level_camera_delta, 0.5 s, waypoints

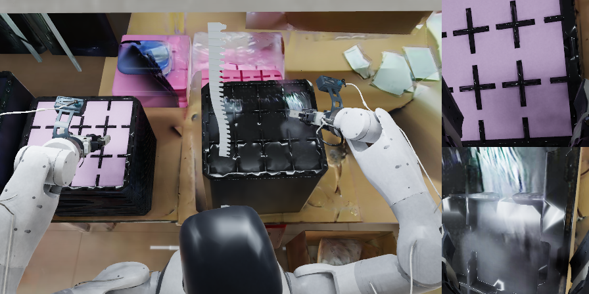R 254 878 508, -38 74 56, 91 42 6, 114. L -381 806 408, -3 74 67, 99 11 -7, 109. Camera 1216, -1 91 42, 100 1 0

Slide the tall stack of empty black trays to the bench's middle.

R475496495500496502494 L500500500500500500499
